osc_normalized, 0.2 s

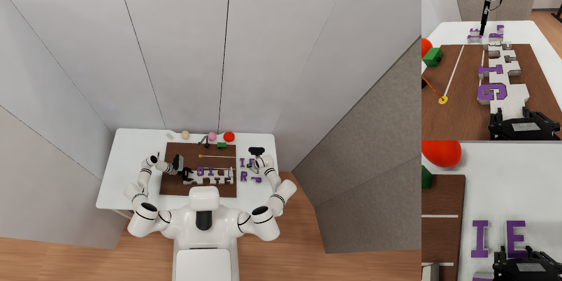R 436 -308 20, 28 0 -96, -1 -100 0, 45. L 346 106 57, 3 -66 -75, -100 -4 -1, 44. Camera -140 -18 1452, 48 0 -88, 3 -100 1

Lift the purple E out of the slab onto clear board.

[-0.009, 0.002, 0.092, -0.001, 0.004, 0.000, -0.42, 0.000, -0.003, 0.000, 0.000, 0.000, 0.000, -0.42]
